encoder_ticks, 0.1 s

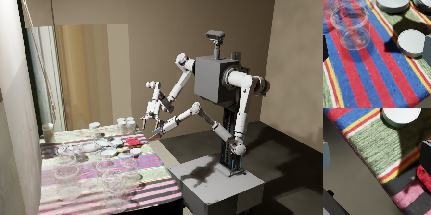R joints 134 -99 -109 -93 19 103 -10, 579 -9 118, 42 37 -83, 67 -74 1, 78. L joints -107 -79 122 -125 -18 77 -6, 662 173 167, 64 -49 -59, -61 -79 -1, 78. Torso joints 527. Base. Camera 1354 1526 905, -46 -82 -34, -87 49 0
3578,925,803,993,2263,3222,1932,78,828,1150,3440,631,1848,2930,1978,78,527,0,0,2048

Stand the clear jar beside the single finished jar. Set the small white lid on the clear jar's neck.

3578,925,803,993,2263,3222,1932,78,827,1150,3440,631,1848,2930,1977,78,527,9,-4,2053
